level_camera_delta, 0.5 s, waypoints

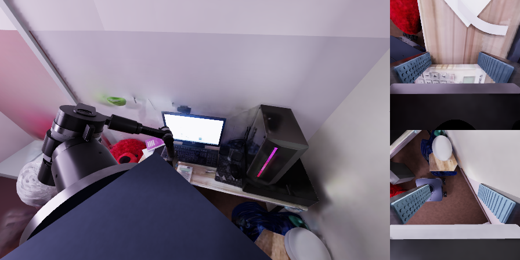R 568 367 -172, 2 100 -1, 74 -2 -67, 84. L -148 864 488, -1 100 0, 19 0 98, 84. Base. Head 43 43. Camera 867, 0 67 74, 100 0 0

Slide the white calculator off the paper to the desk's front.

R500500500500500500500 L515500499 B500500500 E498500
